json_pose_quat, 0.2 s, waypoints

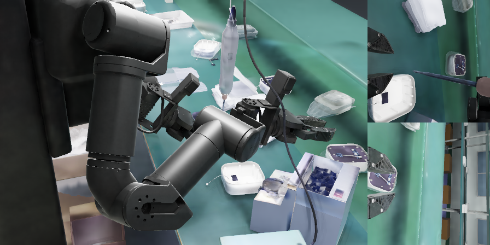R 477 -338 155, 93 -20 -30, -21 -98 0, 34. L 293 -154 75, 71 -41 -58, -50 -87 0, 35. Camera -357 -933 754, 48 71 -51, 83 -56 0
{"right": {"position": [0.477, -0.338, 0.155], "rotation": [0.061, 0.803, -0.084, 0.587], "gripper": 0.034}, "left": {"position": [0.293, -0.154, 0.075], "rotation": [0.119, 0.857, -0.230, 0.445], "gripper": 0.035}}

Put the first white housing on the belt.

{"right": {"rotation": [0.062, 0.803, -0.083, 0.587]}, "left": {"position": [0.289, -0.190, 0.072], "rotation": [0.140, 0.843, -0.266, 0.446], "gripper": 0.034}}
